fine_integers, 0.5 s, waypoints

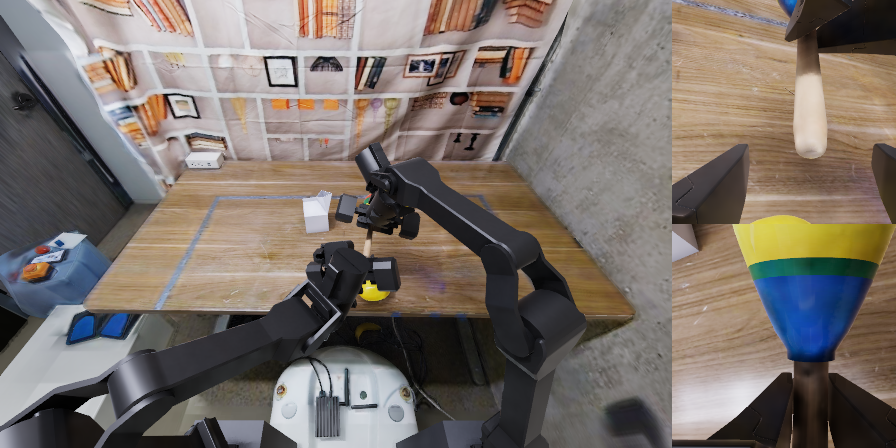R 438 -53 178, 42 10 -90, -17 -97 -19, 11. L 333 -22 182, 85 -37 -39, -22 -90 38, 49. Camera -3 30 641, 70 1 -72, 0 -100 -1
43810,-5348,17783,-29057,3176,-6325,1060,33347,-2239,18229,23027,139,13972,4874

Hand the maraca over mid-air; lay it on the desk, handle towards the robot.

43811,-5339,17774,-29062,3152,-6320,0,37357,-4193,16495,22771,-31,14068,4479
